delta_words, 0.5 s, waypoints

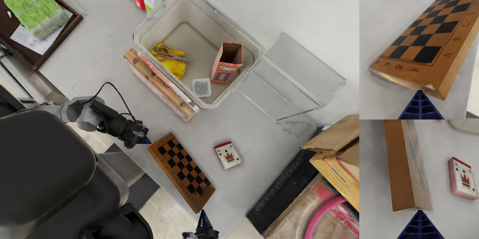R 95 896 -268, -3 58 82, 76 -52 39, 0. L -135 906 19, 68 62 -38, -30 -24 -92, 0. Camera 1019, 0 99 13, 100 0 0

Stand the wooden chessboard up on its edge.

R right 17 up 18 away 25 tipnear 6 ccw 1 tipleft 9 L right 29 up 25 away 12 tipnear 1 tipright 1
